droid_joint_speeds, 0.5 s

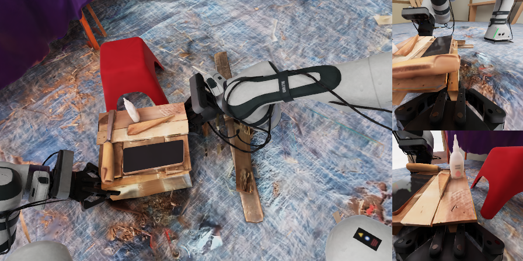R joints 133 -74 -119 -126 -15 167 -85, 509 89 63, -2 83 -55, 100 1 -3, 24. L joints -73 -46 118 -152 -1 137 129, 321 274 65, 2 -82 -57, -100 -2 -1, 24. Camera 13 9 856, 51 2 -86, -9 -99 -8

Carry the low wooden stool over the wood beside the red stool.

[-0.02, -0.03, 0.01, 0.01, -0.06, -0.02, 0.05, 1.00, 0.00, 0.00, 0.00, 0.00, 0.01, 0.00, 0.00, 1.00]
